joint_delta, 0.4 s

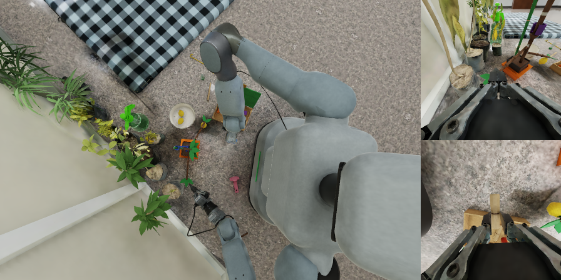R joints 18 63 -126 110 68 -30 17, 203 -187 88, -1 0 -100, 100 1 -1, 19. L joints 47 -27 52 -100 -45 -24 -20, 378 150 190, 74 -52 -43, -57 -82 1, 0. Camera 286 -44 1251, 2 -6 -100, -99 -15 -1

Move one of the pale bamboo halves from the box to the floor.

R505609509471557502501493 L499500499499499500499500
